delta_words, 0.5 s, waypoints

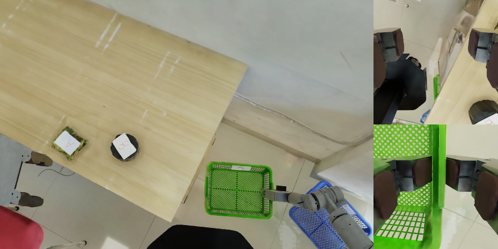R 352 1639 154, -12 98 18, 98 14 -11, 16. L -480 921 121, 0 100 0, 14 0 99, 102. Camera 1712, -4 95 30, 100 4 0

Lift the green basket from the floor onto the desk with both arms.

R right 10 up 1 away 24 tipaway 3 ccw 9 tipright 1 close 1 L right 0
